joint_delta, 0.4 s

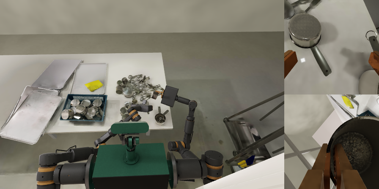R joints 159 -104 100 88 53 -82 -89, 580 -188 229, 46 88 -9, -68 29 -67, 3. L joints -135 -125 143 -74 14 74 -46, 538 -118 83, 51 -46 -73, -33 -89 33, 72. Camera -163 -27 1265, 57 -4 -82, -4 -100 2

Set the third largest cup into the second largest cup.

R500500500500500500500498 L473512558580586517527501
